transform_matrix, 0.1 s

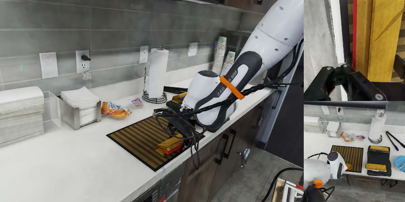R 498 -50 22, 21 -3 -98, 97 -15 21, 67. Camera 181 638 538, 52 -75 -41, -79 -60 11
matrix: 0.157 0.966 0.208 0.498 0.988 -0.153 -0.032 -0.050 0.001 0.210 -0.978 0.022; gripper: 0.067

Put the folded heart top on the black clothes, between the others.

matrix: 0.155 0.968 0.198 0.496 0.988 -0.152 -0.029 -0.049 0.002 0.200 -0.980 0.022; gripper: 0.026
